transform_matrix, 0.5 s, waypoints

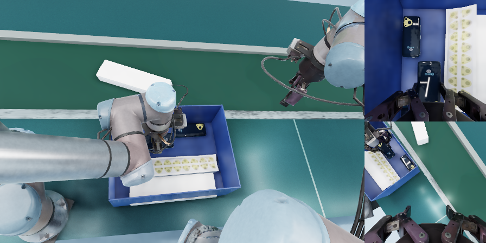R 519 -304 308, 1 0 -100, 97 -26 0, 87. L 333 50 59, 0 0 -100, -92 -40 0, 58. Camera 22 -3 862, 47 -2 -88, 26 -95 16
right matrix: 0.261 0.965 0.005 0.519 0.965 -0.261 0.000 -0.304 0.002 0.005 -1.000 0.308; gripper: 0.087
left matrix: 0.396 -0.918 0.001 0.333 -0.918 -0.396 -0.005 0.050 0.005 0.001 -1.000 0.059; gripper: 0.058

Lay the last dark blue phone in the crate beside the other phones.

left matrix: 0.383 -0.924 0.000 0.331 -0.924 -0.383 -0.004 0.051 0.003 0.001 -1.000 0.045; gripper: 0.018
